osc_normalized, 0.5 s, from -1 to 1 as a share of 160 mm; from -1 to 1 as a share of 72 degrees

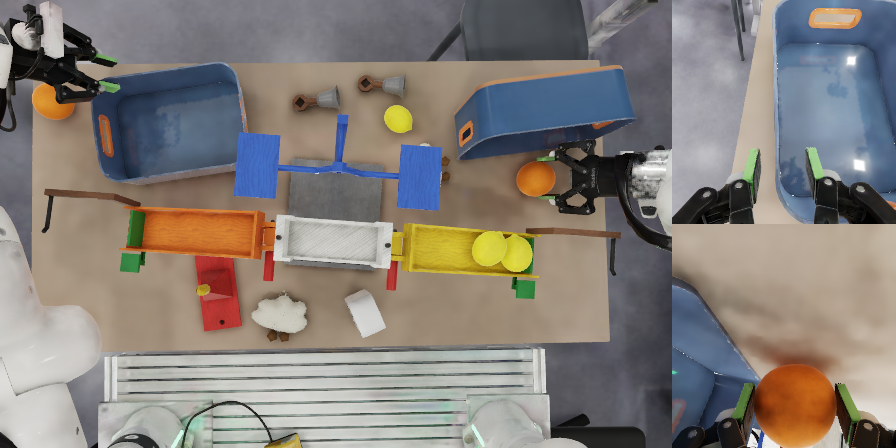R 580 -440 33, 10 67 -73, -98 -8 -20, 66. L 766 388 120, 4 -65 -76, -99 -14 7, 40. Camera 460 -8 931, 3 -2 -100, -1 -100 2

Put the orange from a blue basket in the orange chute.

[0.000, 0.000, 0.000, 0.000, 0.000, 0.000, 0.36, 0.001, 0.002, -0.008, 0.000, 0.000, 0.000, 0.04]
